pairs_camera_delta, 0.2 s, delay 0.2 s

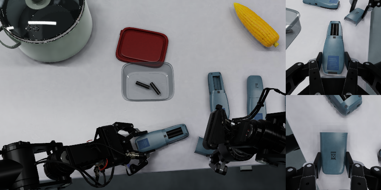R 190 147 853, -19 23 95, 31 -91 28, 41. L 11 131 859, 72 -8 69, 37 89 -28, 52. Camera 877, -1 -31 -95

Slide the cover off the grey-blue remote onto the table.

R: position x=+0 y=+1 z=-1 rotation rx=-0.4 ry=+0.1 rz=+0.0 grip=+11 | L: position x=+0 y=+0 z=+0 grip=-40
